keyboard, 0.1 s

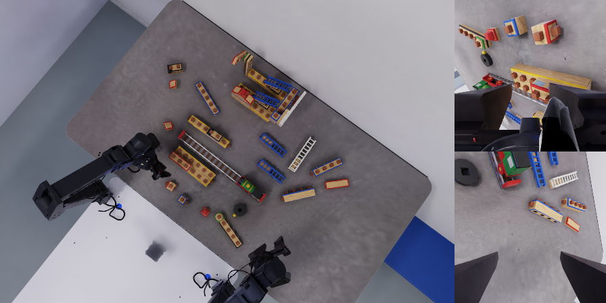R 154 1343 -150, 34 76 55, 69 -60 40, 76. L -246 1409 110, 63 73 -26, -48 63 62, 45. Camera 1526, -1 99 13, 100 1 0

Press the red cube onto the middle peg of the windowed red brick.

L> a1 s2 i2 e3 l2
